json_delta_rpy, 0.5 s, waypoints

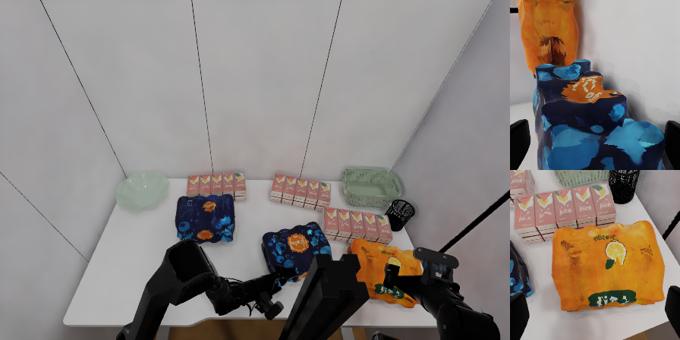R 138 -348 274, 68 -20 -71, -30 -95 -2, 99. L 203 -70 62, 38 -85 -37, -9 36 -93, 99. Camera -115 51 891, 70 -2 -72, 0 -100 3

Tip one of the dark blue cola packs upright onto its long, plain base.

{"right": {"position": {"x": -0.2, "y": 0.1, "z": 0.3}, "rotation": {"roll": 0.0, "pitch": -0.1, "yaw": 0.0}, "grip": 1.00}, "left": {"position": {"x": 8.8, "y": -3.7, "z": -1.0}, "rotation": {"roll": 0.1, "pitch": 0.3, "yaw": 0.7}, "grip": 0.96}}
